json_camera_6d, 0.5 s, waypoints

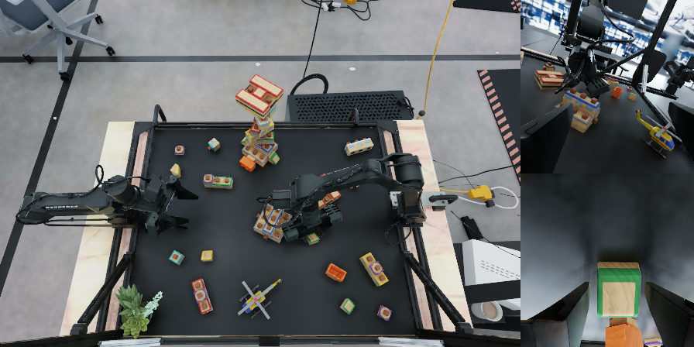R 171 208 991, 18 78 60, 93 -33 14, 45. L -198 99 866, 99 15 -8, -16 69 -70, 80. Camera 1010, 0 -41 -91
{"right": {"position": [0.171, 0.208, 0.991], "rotation": [-0.304, -0.536, 0.787, 0.935, -0.326, 0.139], "gripper": 0.045}, "left": {"position": [-0.198, 0.099, 0.866], "rotation": [0.050, -0.707, -0.705, -0.162, 0.691, -0.705], "gripper": 0.080}}

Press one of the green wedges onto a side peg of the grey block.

{"right": {"position": [0.170, 0.209, 0.992], "rotation": [-0.306, -0.536, 0.786, 0.935, -0.326, 0.142], "gripper": 0.000}, "left": {"position": [-0.199, 0.099, 0.866], "rotation": [0.050, -0.707, -0.705, -0.161, 0.691, -0.705], "gripper": 0.080}}
